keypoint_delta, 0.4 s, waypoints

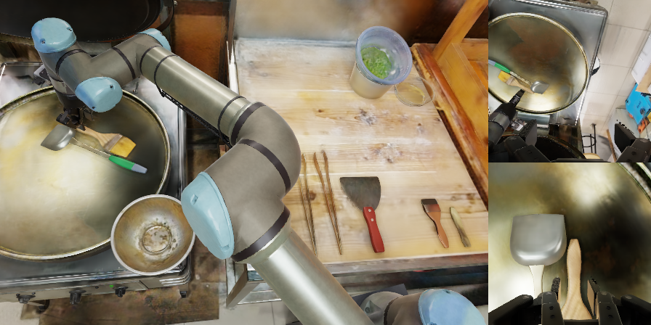R -359 763 530, -13 99 6, 39 0 92, 34. L -530 337 182, -12 87 48, -97 0 -24, 87. Camera 830, 10 87 49, 99 -12 0

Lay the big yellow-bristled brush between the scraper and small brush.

R500510501501501500500501500
